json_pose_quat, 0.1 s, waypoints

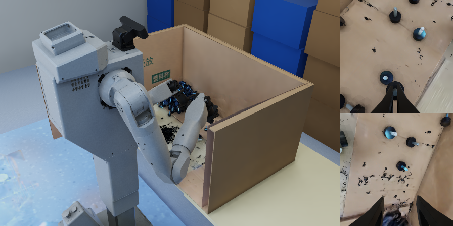R 597 -55 129, 49 11 -86, 81 29 50, 39. L 604 134 67, 34 -50 -80, -82 -57 1, 5. Camera -571 -1246 1305, 49 67 -56, 81 -59 0
{"right": {"position": [0.597, -0.055, 0.129], "rotation": [0.173, 0.562, 0.784, 0.197], "gripper": 0.039}, "left": {"position": [0.604, 0.134, 0.067], "rotation": [0.150, 0.842, -0.436, 0.278], "gripper": 0.005}}

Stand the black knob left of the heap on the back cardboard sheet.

{"right": {"position": [0.592, -0.054, 0.126], "rotation": [0.165, 0.569, 0.779, 0.203], "gripper": 0.040}, "left": {"position": [0.653, 0.105, 0.074], "rotation": [0.151, 0.836, -0.445, 0.283], "gripper": 0.000}}
